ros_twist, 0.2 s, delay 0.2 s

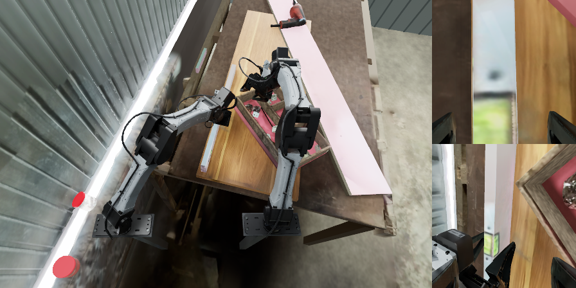R 500 -205 197, 29 52 -80, -14 -80 -58, 67. L 467 -83 65, 48 -13 -87, -26 -97 0, 67. Camera -145 -45 922, 48 -2 -87, -1 -100 2

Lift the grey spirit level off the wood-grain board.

right_twist: {linear: {x: 0.000, y: 0.000, z: 0.000}, angular: {x: 0.00, y: 0.00, z: 0.00}}
right_gripper: {position: 0.068}
left_twist: {linear: {x: -0.001, y: 0.000, z: 0.002}, angular: {x: 0.00, y: 0.00, z: 0.00}}
left_gripper: {position: 0.068}
